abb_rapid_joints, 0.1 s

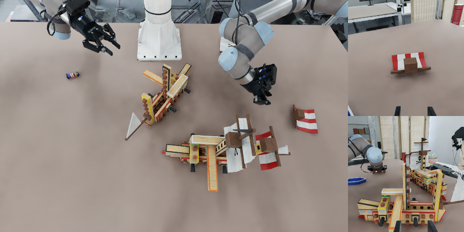R joints 1 -95 110 6 56 13, 277 -184 224, 55 77 -34, 81 -58 0, 43. L joints -29 -108 -104 -59 -73 -135, 450 494 92, 27 78 -56, 93 -36 -6, 43. Camera 803 7 704, -42 7 -91, 6 100 5
T_ROB_R: MoveAbsJ [0.6,-95.4,110.3,5.9,56.3,12.8], vmax, fine, tool0;
T_ROB_R: g_MoveTo 42.8;
T_ROB_L: MoveAbsJ [-28.9,-107.8,-104.2,-58.6,-72.6,-135.4], vmax, fine, tool0;
T_ROB_L: g_MoveTo 42.8;

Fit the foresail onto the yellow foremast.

T_ROB_R: MoveAbsJ [0.7,-95.3,110.4,5.6,56.4,12.9], vmax, fine, tool0;
T_ROB_R: g_MoveTo 43.3;
T_ROB_L: MoveAbsJ [-33.6,-105.5,-95.3,-65.9,-71.3,-137.9], vmax, fine, tool0;
T_ROB_L: g_MoveTo 42.5;
